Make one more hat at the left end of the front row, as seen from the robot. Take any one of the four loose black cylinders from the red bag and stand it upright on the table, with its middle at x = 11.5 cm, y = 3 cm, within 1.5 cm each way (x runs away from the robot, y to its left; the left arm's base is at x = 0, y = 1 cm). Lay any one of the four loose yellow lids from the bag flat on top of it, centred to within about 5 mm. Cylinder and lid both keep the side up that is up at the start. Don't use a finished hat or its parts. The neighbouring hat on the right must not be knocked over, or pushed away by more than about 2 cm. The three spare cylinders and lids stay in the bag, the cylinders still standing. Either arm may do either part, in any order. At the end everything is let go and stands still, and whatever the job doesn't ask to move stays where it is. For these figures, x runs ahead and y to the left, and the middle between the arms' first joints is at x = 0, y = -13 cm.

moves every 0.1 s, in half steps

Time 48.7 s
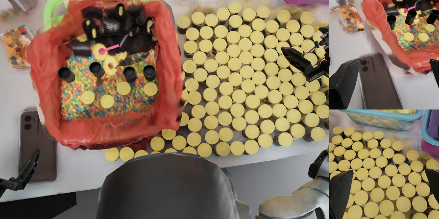C582 R563638305461561569589505545082e573629241 L431637254523556579597493476082e439636194

L507502509500506500461
L515504521498510502461
L533508546497524504473
L547512567495534505492
L563518586493544507500e455480561
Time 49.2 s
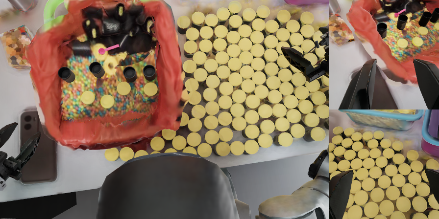C582 R563638305461561569589505545082e573629241 L437638263534558574592496461044e435635201

L567524593491546507500e455474572
L573530594491550507500
L573532596493552507500
L570546591490550510500
L565558586488550512500
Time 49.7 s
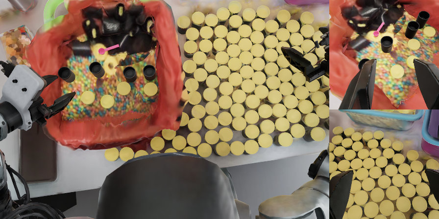C582 R563638305461561569589505545082e573629241 L452642285555563555571499430044e428630220

L553564570485542514500
L539562557487534514500
L526546537490524510500
L518530525494516509500
L506512513499508506500
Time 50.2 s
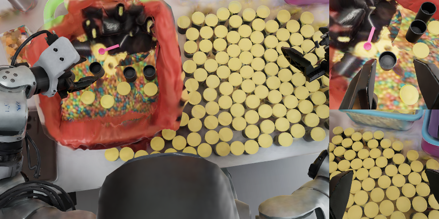C582 R563638305461561569589505545082e573629241 L460653294560571537555497417044e430628233

L503500509
L499492508
L501488508
L501488506
L501488506
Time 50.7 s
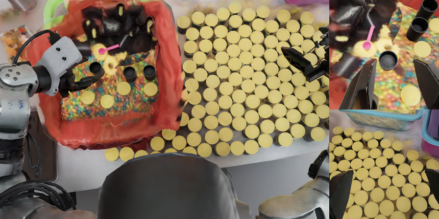C582 R563638305461561569589505545082e573629241 L460654294560572536554497416044e430628234

L501488506
L499490506
L499492504
hold
hold
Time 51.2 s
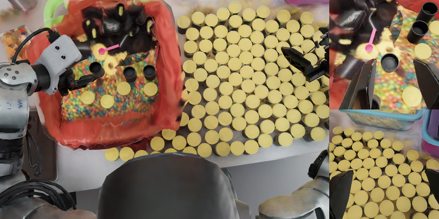C582 R563638305461561569589505545082e573629241 L460653295560571537554498416044e430628234

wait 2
L501514504
L504526511
L506546513
L506558511
L505550507
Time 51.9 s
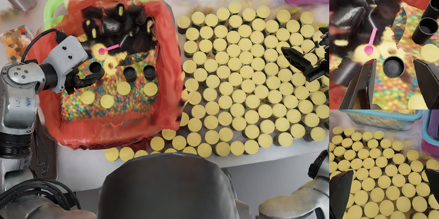C582 R563638305461561569589505545082e573629241 L462659297561570538554499416044e432630235

L502540502
L500524500
L500516498
L500510498498500502479
L503510496496500499479
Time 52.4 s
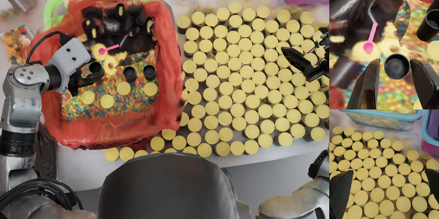C582 R563638305461561569589505545082e573629241 L462662298560571538554499416031e433632235

L503508496496500499487
L502506498
L502504498
L500504498
L500502498500500500506
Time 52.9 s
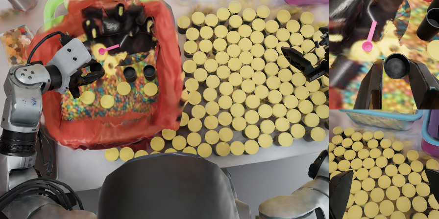C582 R563638305461561569589505545082e573629241 L462663298560571537554498416027e433632235

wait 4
L498488498500500500490
L496474497
L496452473503502494490
L500434451508506489490
L507420420513510482490
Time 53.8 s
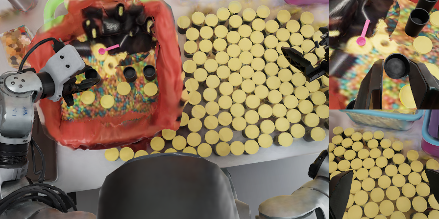C582 R563638305461561569589505545082e573629241 L461657291562570536553497415026e430630229

L512410407518512477490
L511406396523512473490
L510404396525512474490
L496416392524504478490
L487430388521494483490
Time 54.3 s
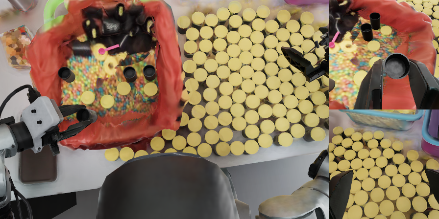C582 R563638305461561569589505545082e573629241 L461643266576552539549494413026e431631205

L465462395515474494490
L451484406510458504490e578482365
L442504411505450509490e593468372
L442506413502448511490
L463530433500466514490
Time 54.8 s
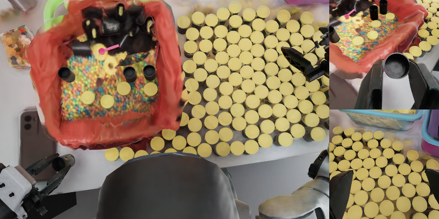C582 R563638305461561569589505545082e573629241 L451642245558550564575497434026e448628179

L485556445489484518490
L520582477480514521490e515480482
L545594498476532520490e474480500
L558592514479544519490
L558588516481540515490
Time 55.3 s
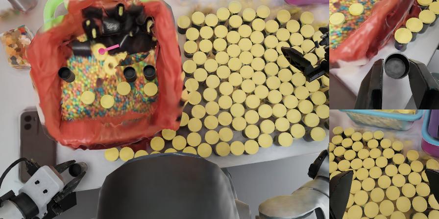C582 R563638305461561569589505545082e573629241 L456658244557566550565501424026e451627177

L545576510486528512490
L534570502487516506490
L521556493489506502490e491502507
L514542492494504501490e493498503
L508524491
